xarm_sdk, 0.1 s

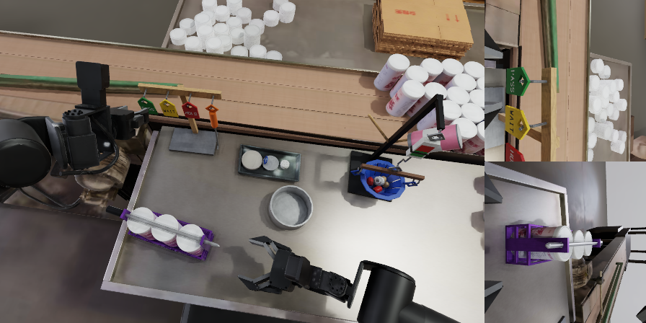R 221 36 101, 17 92 -36, 98 -17 1, 78. L 504 355 242, 75 1 -66, 1 -100 0, 46. Camera 156 37 785, 42 6 -90, 14 -99 0
right.set_servo_cartesian([220.8, 36.4, 101.1, 178.5, -68.6, 81.4])
right.set_gripper_position(621)
left.set_servo_cartesian([504.2, 355.2, 242.0, -179.8, -48.8, 0.5])
left.set_gripper_position(367)

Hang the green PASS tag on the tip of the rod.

right.set_servo_cartesian([220.7, 36.4, 101.1, 178.5, -68.6, 81.4])
left.set_servo_cartesian([521.2, 354.3, 231.0, -179.8, -48.7, 0.4])
left.set_gripper_position(375)
